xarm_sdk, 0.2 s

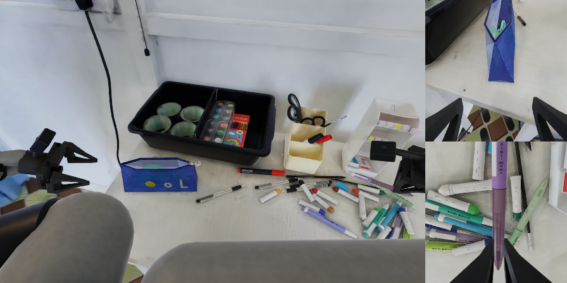R 322 -374 81, 11 1 -99, 87 -49 9, 9. L 388 382 71, 9 -91 -40, -100 -10 0, 69. Base. Camera 63 61 512, 69 0 -72, -1 -100 -1
right.set_servo_cartesian([321.6, -373.8, 80.9, 174.9, -3.6, 60.9])
right.set_gripper_position(87)
left.set_servo_cartesian([388.5, 382.1, 71.4, -180.0, -66.2, -84.5])
left.set_gripper_position(650)
base.move(0.0, 0.0, 0.0)

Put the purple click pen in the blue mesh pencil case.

right.set_servo_cartesian([315.3, -344.6, 116.7, 175.0, -2.9, 61.7])
right.set_gripper_position(0)
left.set_servo_cartesian([388.6, 382.2, 71.6, -179.7, -66.1, -84.8])
left.set_gripper_position(661)
base.move(0.0, 0.0, -0.1)
